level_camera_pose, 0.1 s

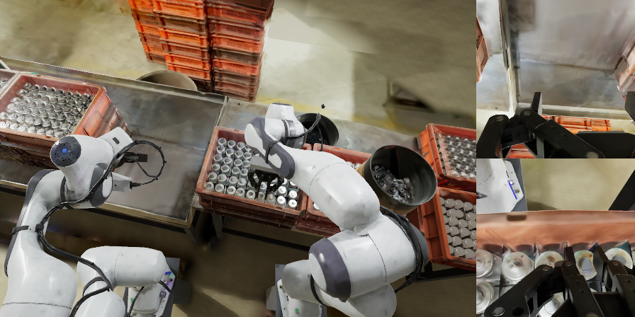R 101 910 356, -13 80 -59, -97 1 23, 26. L -365 804 452, 4 89 46, -100 1 7, 88. Camera 1192, 1 87 49, 100 -1 0
R525728339487580441403501523026 L409701363504589546400501507088

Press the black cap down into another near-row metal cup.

R525728339487580441403501522024
